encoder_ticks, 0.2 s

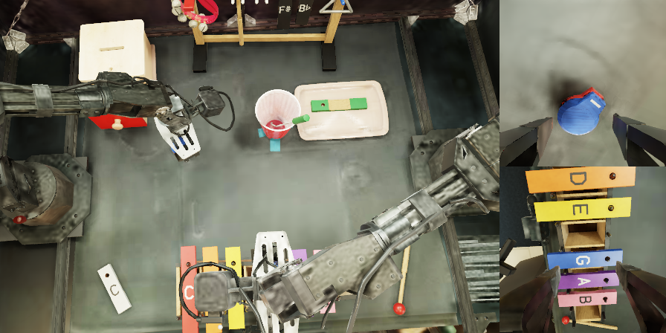R joints 27 23 -31 -5 87 27, -217 -9 225, 0 18 -98, 100 0 0, 59. L joints 19 7 31 -1 51 -9, 106 159 33, 0 0 -100, -89 -46 0, 59. Camera -201 6 854, 28 0 -96, -6 -100 -1
2356,2313,1697,1993,3040,2355,59,2262,2128,2405,2042,2633,1949,59

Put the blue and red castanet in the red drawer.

2356,2313,1697,1993,3040,2355,60,2264,2138,2407,2039,2617,1954,60
